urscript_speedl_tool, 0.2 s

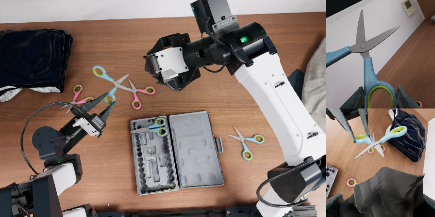R -16 563 319, -77 63 9, -31 -49 81, 68. L -152 680 283, 70 -5 71, 63 52 -58, 30. Camera 896, 0 93 36, 100 0 0

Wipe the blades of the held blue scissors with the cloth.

speedl(in_tool([0.001, -0.001, 0.003, 0.00, 0.00, 0.00]), a=5) # right
rq_move(178) # right
speedl(in_tool([-0.003, 0.000, -0.001, 0.02, -0.02, -0.02]), a=5) # left
rq_move(255) # left
